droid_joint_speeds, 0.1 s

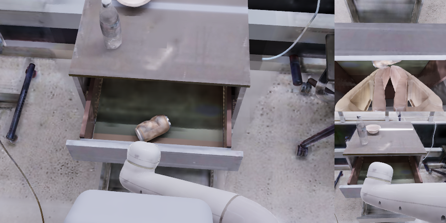R joints 12 -6 49 119 -30 51 -104, 454 44 -60, 54 4 -84, -4 100 3, 0. Camera -53 -69 1121, 48 4 -88, 9 -100 0

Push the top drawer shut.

[-0.03, 0.11, -0.01, 0.04, 0.32, 0.05, -0.21, 1.00]
